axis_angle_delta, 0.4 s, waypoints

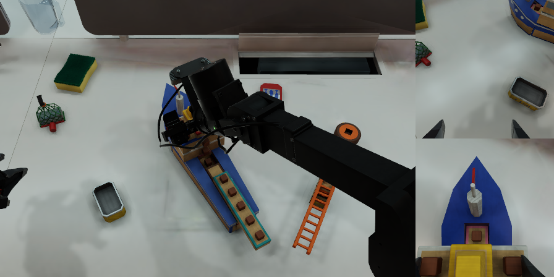R 463 31 129, 60 35 -72, 51 -86 1, 77. L 305 321 187, 67 -38 -64, -49 -87 0, 51. Camera -3 -8 719, 57 2 -82, 3 -100 0

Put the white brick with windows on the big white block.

right position: -1.2 -0.8 -2.4; rotation: -0.58 0.82 0.06 5.0; gripper: 3.7
left position: 0.0 0.0 0.0; gripper: 5.2
